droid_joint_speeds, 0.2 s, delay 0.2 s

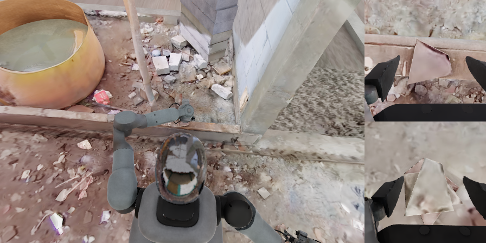R joints -114 39 35 44 68 12 -35, -30 -752 125, 48 -17 -86, -33 -95 1, 79. L joints -24 -73 70 -75 -146 17 -65, 620 17 374, 37 3 -93, 6 -100 0, 88. Camera -102 -3 1540, 52 3 -85, 9 -100 2

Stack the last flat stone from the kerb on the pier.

[-0.23, -0.03, 0.14, 0.18, 0.06, -0.01, 0.04, 0.13, -0.05, 0.00, -0.04, -0.02, -0.06, 0.03, -0.07, 0.05]
